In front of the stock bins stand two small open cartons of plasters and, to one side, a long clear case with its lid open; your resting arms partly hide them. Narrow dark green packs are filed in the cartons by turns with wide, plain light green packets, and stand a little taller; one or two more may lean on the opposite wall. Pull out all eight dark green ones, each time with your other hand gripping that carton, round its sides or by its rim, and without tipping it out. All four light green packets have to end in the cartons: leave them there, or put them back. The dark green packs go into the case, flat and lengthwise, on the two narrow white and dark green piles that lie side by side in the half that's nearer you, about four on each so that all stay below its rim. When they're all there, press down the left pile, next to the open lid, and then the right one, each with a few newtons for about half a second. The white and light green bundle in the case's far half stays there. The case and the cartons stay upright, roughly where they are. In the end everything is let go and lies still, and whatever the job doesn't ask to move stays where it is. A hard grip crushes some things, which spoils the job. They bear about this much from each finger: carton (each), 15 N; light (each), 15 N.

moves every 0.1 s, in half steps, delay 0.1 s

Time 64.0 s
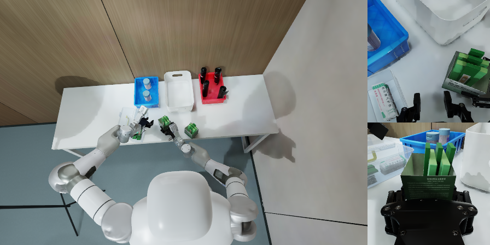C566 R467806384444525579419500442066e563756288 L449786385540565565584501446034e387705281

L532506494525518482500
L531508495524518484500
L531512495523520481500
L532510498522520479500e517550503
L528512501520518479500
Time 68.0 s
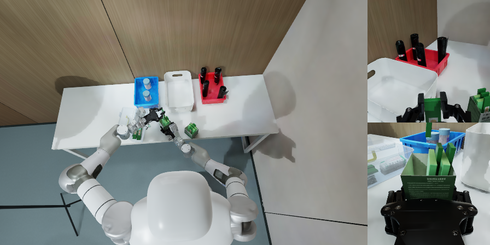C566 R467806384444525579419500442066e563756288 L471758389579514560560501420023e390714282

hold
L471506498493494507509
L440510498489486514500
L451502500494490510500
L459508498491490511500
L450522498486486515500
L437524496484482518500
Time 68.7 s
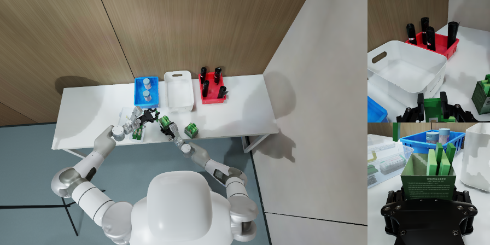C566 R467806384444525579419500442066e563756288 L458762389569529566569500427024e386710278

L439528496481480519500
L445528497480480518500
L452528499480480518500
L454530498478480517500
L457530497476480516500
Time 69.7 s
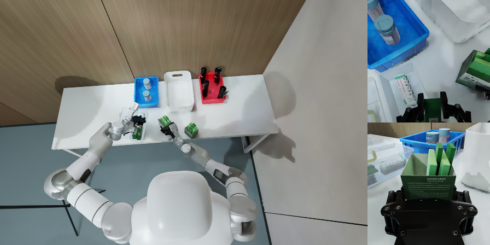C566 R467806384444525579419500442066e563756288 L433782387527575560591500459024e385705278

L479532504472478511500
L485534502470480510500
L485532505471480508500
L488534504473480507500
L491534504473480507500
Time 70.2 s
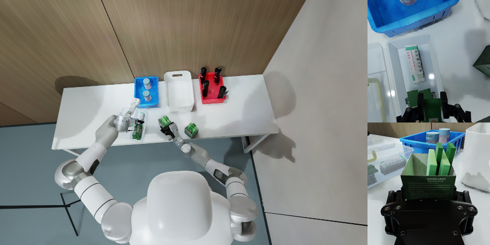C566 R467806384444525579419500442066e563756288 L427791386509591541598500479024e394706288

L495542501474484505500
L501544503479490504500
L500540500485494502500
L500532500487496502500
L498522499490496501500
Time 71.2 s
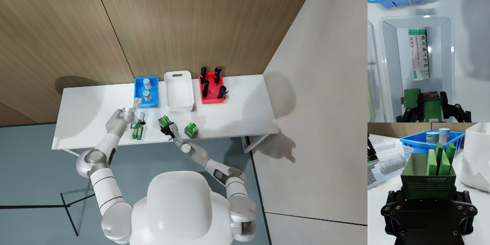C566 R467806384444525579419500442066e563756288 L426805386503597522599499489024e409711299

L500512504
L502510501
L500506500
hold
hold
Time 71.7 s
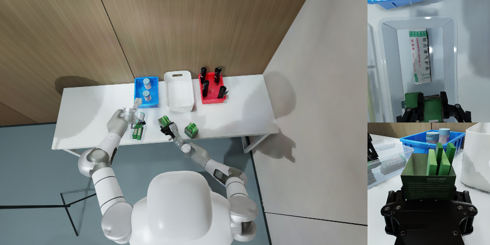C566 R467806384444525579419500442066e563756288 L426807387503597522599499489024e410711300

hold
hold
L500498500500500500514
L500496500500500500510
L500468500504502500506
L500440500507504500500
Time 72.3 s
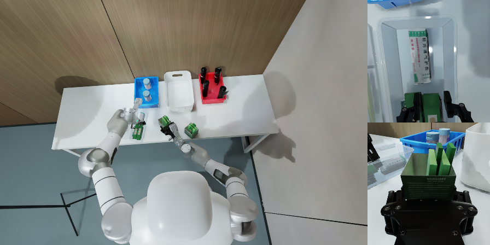C566 R467806384444525579419500442066e563756288 L426805386503597523599500488034e408709299

L514432504518510497500
L531440500524516496500
L541456494526520495500e449474464
L546464498527520493500
L545474492526520492500
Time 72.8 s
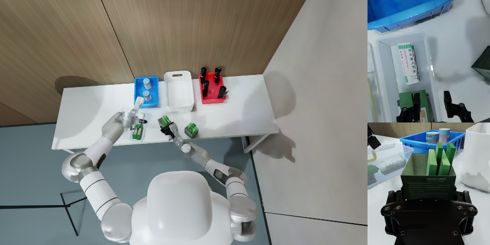C566 R467806384444525579419500442066e563756288 L433793387509591540597500476034e397704292

L544480494526518492500
L542488493527520491500
L544492489526522488500
L538494491526520488500
L542496493526520488500
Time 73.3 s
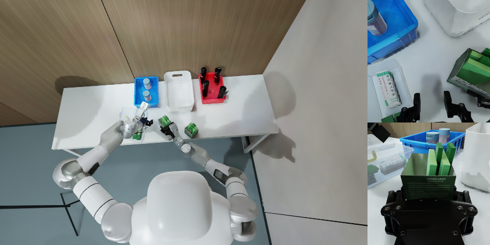C566 R467806384444525579419500442066e563756288 L446787387528575560590501457034e390705285

L539500493526520485500
L536502494527522483500
L534504495524522484500
L531506495522520483500
L531506500523520481500e508542495
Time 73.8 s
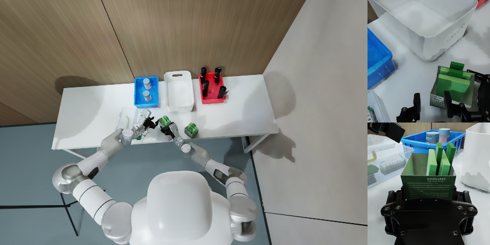C566 R467806384444525579419500442066e563756288 L456786386549555568581501441034e388710282

L532508501523520481500e515548502
L531508503522520479500
L531508503521522478500
L526510507520520479500
L525510508518518478500
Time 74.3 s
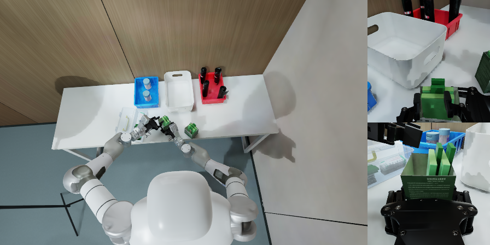C566 R467806384444525579419500442066e563756288 L465786387573526564565501424034e394721284

L516510505510510487500
L510512506503504495500
L511502509503502495500
L515504509503502495500
L515504507
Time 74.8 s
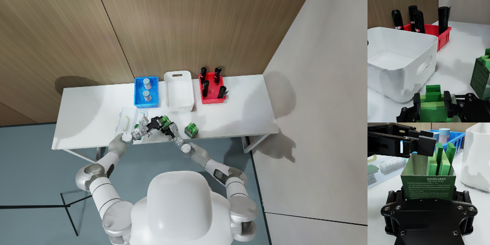C566 R467806384444525579419500442066e563756288 L469788388578517560561501420034e402729287

L514504508502502497500
L511502509505502496500
L510504506
L505500503
L501498503
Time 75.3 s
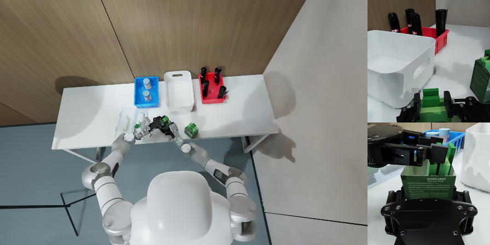C566 R467806384444525579419500442066e563756288 L472790389579514559559502420034e406732288

L500496504
L500496504
L501496503
L499496502
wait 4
L499498502501500498492
L498498503499502497492
L499500502498502499484
L500500500500500500484
L504468500500500500486
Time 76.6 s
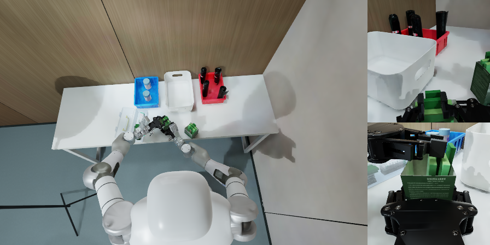C566 R467806384444525579419500442066e563756288 L471789390580513559559501419023e406731289

L506438501500500500486
L507402507502500501492
L509388505502500501492
L509378505503502499492
L509382505
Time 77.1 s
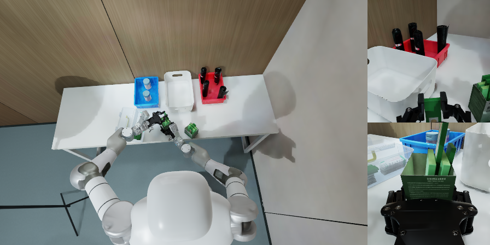C566 R468806384444525579419501442066e563756288 L474767390580514559559500420023e397721287

L503426507
L498472503e493500493
Le497510493
hold
hold
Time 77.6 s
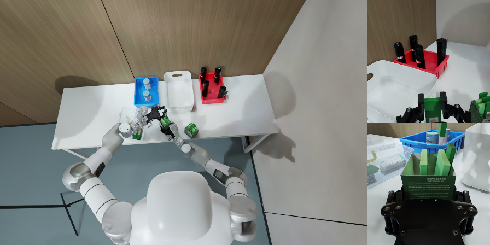C566 R467806384444525579419501442066e563756288 L474758391580513559559501420023e392715284

hold
L471506498495494509509
L439510496489488514500
L452502499494490510500
L454508498494490510500
L445522494486486515500
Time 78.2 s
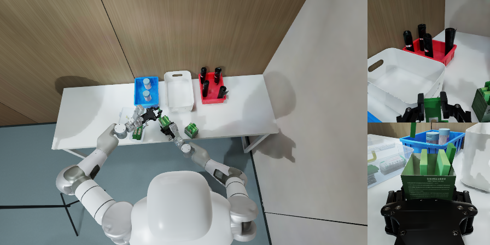C566 R467806384444525579419500442066e563756288 L465760391574524563565501424024e388712281

L454512498491490511500
L462512498491490511500
L449526495485484517500
L439530496482480517500
L441528497481480516500
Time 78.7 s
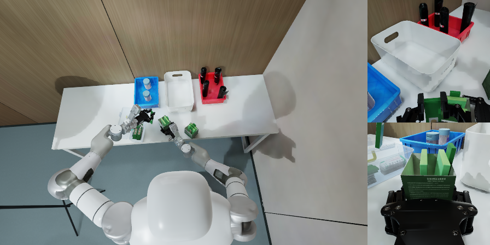C566 R467806384444525579419501442066e563756288 L450767390560542569575501434024e384708276

L447530495478480517500
L448530497478480517500
L454532498476480516500e500500500
L456532499476480516500e504504505
L462532498476480513500
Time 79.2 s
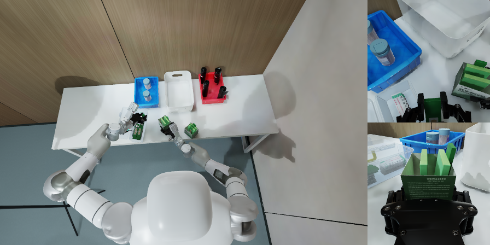C566 R467806384444525579419501442066e563756288 L437775389540563567586500448024e383706275

L462534498473478514500
L464530501473478514500
L470528503474480512500
L472530504473480509500
L473532502471478508500
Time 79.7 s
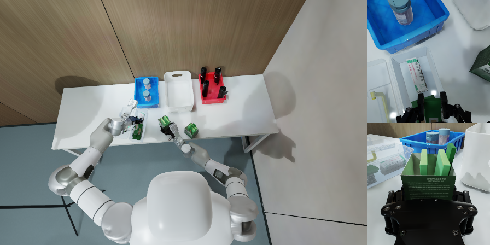C566 R467806384444525579419501442066e563756288 L426786388519582553594500467024e387706281

L477532503471480508500
L482530503474482508500
L486530503475482506500
L489530503476482504500
L493536503480488502500
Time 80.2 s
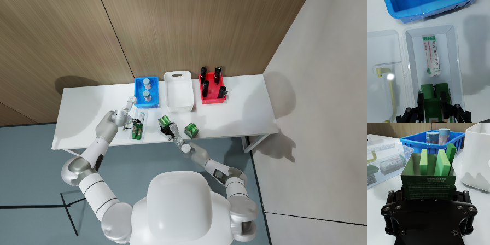C566 R467806384444525579419501442066e563756288 L419795387504595531599500486024e398708292

L499538502486496501500
L498536499489498503500
L501526498492500502500
L503522499
L502518501e514494511
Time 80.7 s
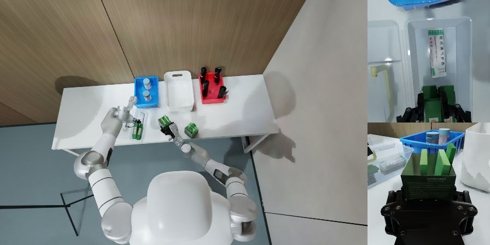C566 R467806384444525579419501442065e563756288 L419802387503597523599499489024e407710298

L502518501e513494510
L498512503
L501514503
L502518501
L502514501
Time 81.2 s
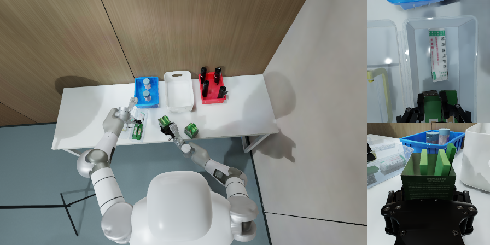C566 R467806384444525579419501442065e563756288 L419806388503597523599500489024e409710300

L503506499
hold
hold
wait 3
L503500499500500500514
L505498499500500500510
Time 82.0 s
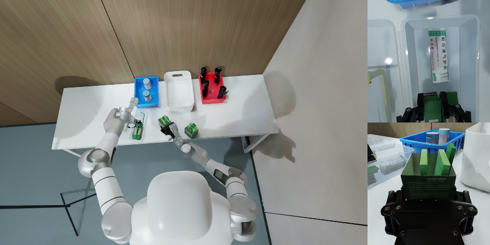C566 R467806384444525579419500442065e563756288 L419807388503597522599500488028e409710299

L505468499503502499506
L504440500507504500500
L518432504515508498500
L537444501521514496500
L548460499524516496500
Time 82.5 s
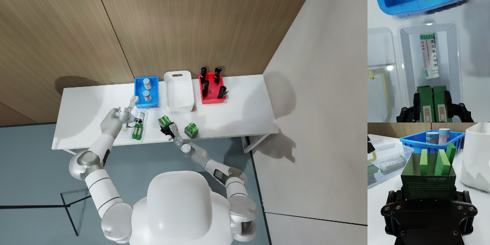C566 R467806384444525579419501442065e563756288 L423797388505596529599500484034e402707296

L548468499524516496500e462480470
L551476496525518494500e467486473
L549480497525518494500
L548486494526518492500
L549490492525520490500
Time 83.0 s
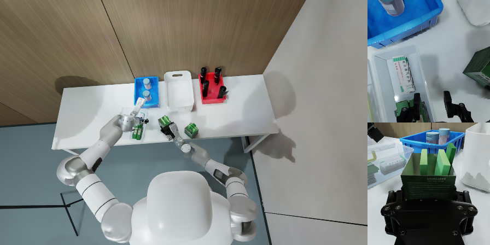C566 R467806384444525579419501442065e563756288 L438789388517584551594501467034e393704288

L546496493523520489500
L543498496525518490500
L544500494523520489500
L542502493524520487500
L539502498524520487500
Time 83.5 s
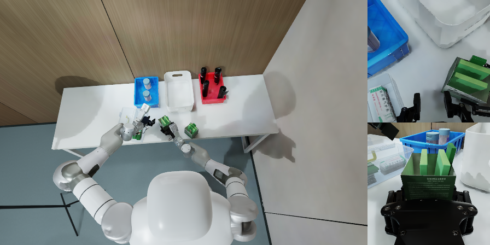C566 R467806384444525579419501442065e563756288 L451786389537566565586501450034e389708283

L538508495523520486500
L536506499522520483500e504536493
L539508498523522481500
L537508501524520480500
L537510501521520480500
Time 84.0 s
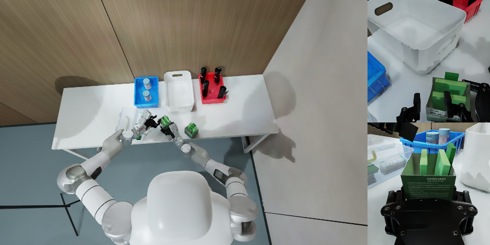C566 R467806384444525579419500442065e563756288 L461785388560542568575501434034e391716283

L536510503520520479500
L532510505520520479500
L529512506517518480500
L525512508516516482500
L515508507509510489500
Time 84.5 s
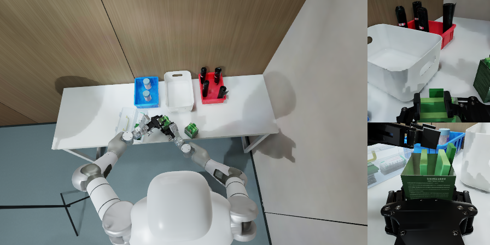C566 R467806384444525579419501442065e563756288 L470786389578517561561501421034e400727286

L512512507
L512506507501500498500
L517504506
L513506506501502498500
L512504507
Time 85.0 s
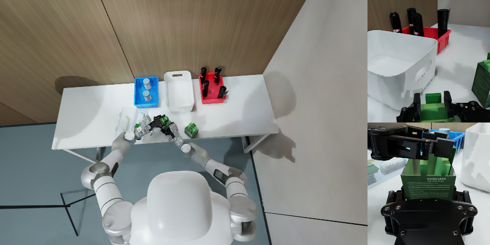C566 R467806384444525579419501442065e563756288 L473788391579515559560501420034e406731289

L512506507501500498500
L510502506
L505502503
hold
hold
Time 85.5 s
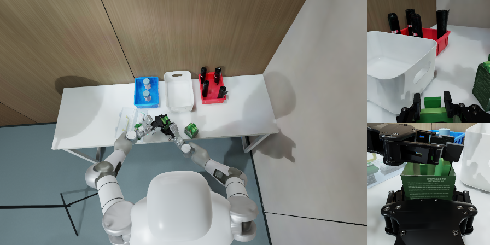C566 R467806384444525579419501442065e563756288 L475789392579515559560501420034e409733290

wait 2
L502498501503502499492
L503496499504502498492
L503498499501500498484
L500498500500500500484
L502468501500500500486
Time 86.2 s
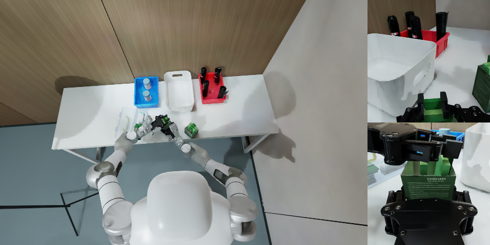C566 R467806384444525579419501442065e563756288 L475789392580513559559501420023e408731290

L505436503500500500486
L505402508502502501492
L505386508502502501492
L504380509502500501492
L505380508
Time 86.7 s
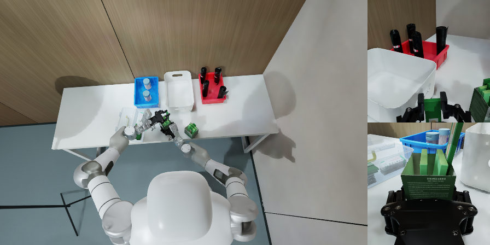C566 R468806384444525579419501442065e563756288 L477767393580514559560500420023e400722288

L504424505e478476489
L500470504e493500493
hold
hold
hold
